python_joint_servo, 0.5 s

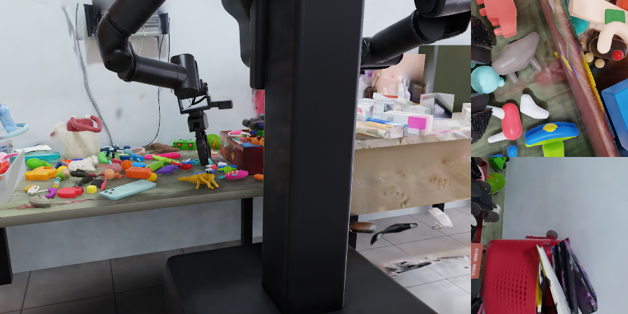R joints 72 -6 -7 -149 -9 -2 5, 265 -231 287, 95 13 -28, 13 -99 -1, 82. L joints -39 38 -79 -104 -23 39 -64, 320 92 19, -7 -17 -98, -93 38 0, 31. Camera -1040 453 405, 91 -31 -26, -32 -95 0
right.servo_j([1.261, -0.113, -0.124, -2.603, -0.149, -0.032, 0.093])
right.gripper.move(0.082)
left.servo_j([-0.683, 0.672, -1.379, -1.809, -0.394, 0.689, -1.109])
left.gripper.move(0.031)

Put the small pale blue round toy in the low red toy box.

left.servo_j([-0.750, 0.644, -1.335, -2.112, -0.449, 1.066, -1.304])
left.gripper.move(0.015)
